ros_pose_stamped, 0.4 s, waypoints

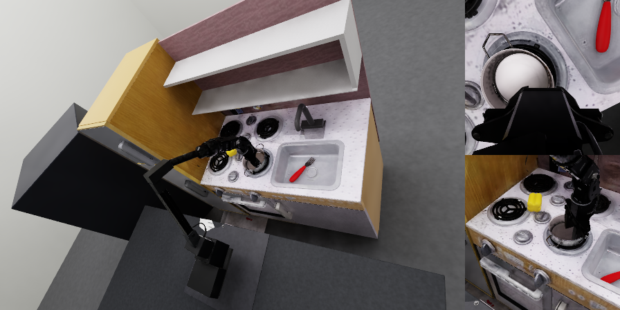R 339 -24 63, 6 9 -99, -57 -81 -11, 33. Camera -1 -503 731, 38 61 -69, 30 -79 -54
pose: {position: {x: 0.3387, y: -0.0241, z: 0.0628}, orientation: {x: -0.952, y: 0.302, z: -0.018, w: 0.051}}
gripper: {position: 0.0327}

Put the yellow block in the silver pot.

pose: {position: {x: 0.3648, y: 0.0305, z: 0.0707}, orientation: {x: -0.990, y: 0.134, z: -0.017, w: 0.037}}
gripper: {position: 0.0457}
